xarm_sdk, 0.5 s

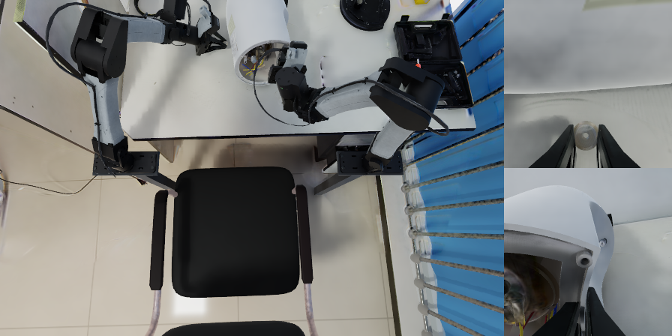R 308 -106 144, 98 12 -18, 8 -98 -19, 7. L 419 89 47, 10 -87 -48, -99 -12 2, 19. Camera -209 -15 879, 22 0 -98, 0 -100 0
right.set_servo_cartesian([307.7, -105.7, 143.8, -133.9, -74.5, -40.2])
right.set_gripper_position(57)
left.set_servo_cartesian([418.8, 88.8, 46.7, 177.7, -61.2, -81.1])
left.set_gripper_position(165)

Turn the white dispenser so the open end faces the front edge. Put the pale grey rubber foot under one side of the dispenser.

right.set_servo_cartesian([304.0, -144.9, 125.9, -109.7, -58.6, -72.8])
right.set_gripper_position(0)
left.set_servo_cartesian([451.7, 43.8, 31.5, 180.0, -66.4, -89.3])
left.set_gripper_position(116)
